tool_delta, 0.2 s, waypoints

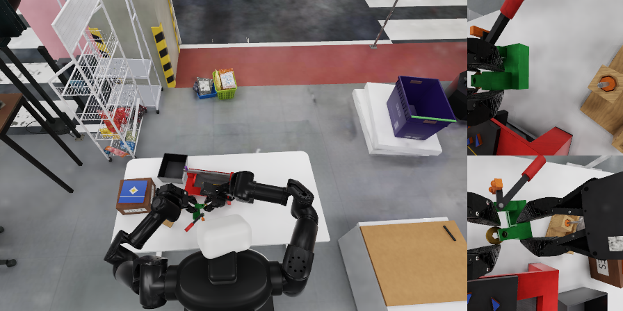R -153 1302 524, -57 82 4, 7 0 100, 27. L -204 1314 520, 43 90 5, -10 0 100, 26. Camera 1424, 0 84 55, 100 0 0

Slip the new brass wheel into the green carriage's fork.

R508498506500500500509 L500500500500500500490
